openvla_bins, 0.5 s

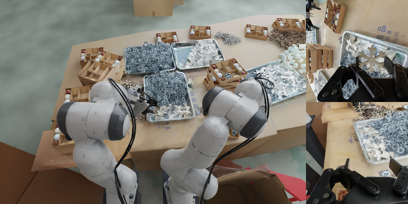R 349 66 1129, -83 22 51, 13 -81 57, 88. L 17 48 1156, 74 33 59, -64 61 47, 60. Camera 1142, -2 -54 -84

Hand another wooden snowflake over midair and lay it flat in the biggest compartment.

73 118 119 137 70 165 255 182 125 116 143 196 111 57
